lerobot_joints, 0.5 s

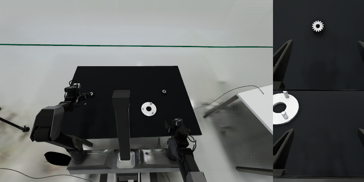R joints -1 1 -1 0 -2 0, 144 -339 133, 89 -3 -45, -3 -100 2, 94. L joints 1 64 -40 -10 -2 0, 360 338 182, 77 2 -64, 1 -100 -2, 94. Camera -128 -49 930, 56 -3 -82, -3 -100 2
{"right_j1.pos": -1.1, "right_j2.pos": 1.4, "right_j3.pos": -1.1, "right_j4.pos": 0.5, "right_j5.pos": -1.6, "right_j6.pos": -0.4, "right_grip.pos": 100, "left_j1.pos": 1.4, "left_j2.pos": 63.5, "left_j3.pos": -40.3, "left_j4.pos": -10.0, "left_j5.pos": -1.6, "left_j6.pos": 0.1, "left_grip.pos": 100}

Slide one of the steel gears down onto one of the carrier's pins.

{"right_j1.pos": -1.1, "right_j2.pos": 1.4, "right_j3.pos": -1.1, "right_j4.pos": 0.5, "right_j5.pos": -1.6, "right_j6.pos": -0.4, "right_grip.pos": 100, "left_j1.pos": 1.4, "left_j2.pos": 90.0, "left_j3.pos": -55.8, "left_j4.pos": -13.4, "left_j5.pos": -1.6, "left_j6.pos": -0.6, "left_grip.pos": 100}
